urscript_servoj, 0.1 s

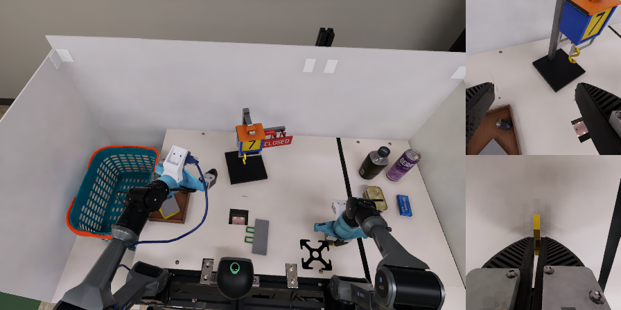R joints -4 74 -33 2 57 1, 159 -291 32, -6 2 -100, -7 -100 -2, 5. L joints -14 55 -45 -21 31 22, 305 175 232, 75 -36 -56, -39 -92 7, 96. Camera -142 44 952, 57 2 -82, 6 -100 1
servoj([-0.0679, 1.2899, -0.5739, 0.0286, 1.0007, 0.0198]) # right
rq_move(240) # right
servoj([-0.2498, 0.9686, -0.7914, -0.3743, 0.5365, 0.3826]) # left
rq_move(1) # left

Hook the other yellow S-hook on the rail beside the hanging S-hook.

servoj([-0.0259, 1.2068, -0.5798, 0.1098, 0.9587, -0.0464]) # right
rq_move(255) # right
rq_move(0) # left
